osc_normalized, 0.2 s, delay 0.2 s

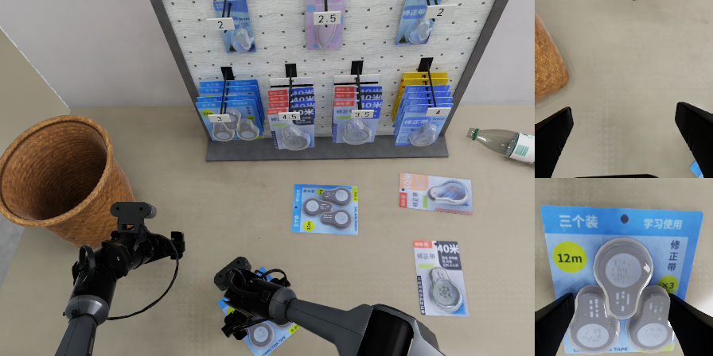R 165 124 17, 2 0 -100, 67 -74 1, 90. L 282 342 144, 55 1 -84, 1 -100 0, 99. Camera 4 -2 927, 48 13 -87, 8 -99 -11

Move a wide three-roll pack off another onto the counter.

[-0.001, -0.001, 0.098, 0.038, -0.007, -0.009, -1.00, 0.000, 0.000, 0.000, 0.000, 0.000, 0.000, -1.00]
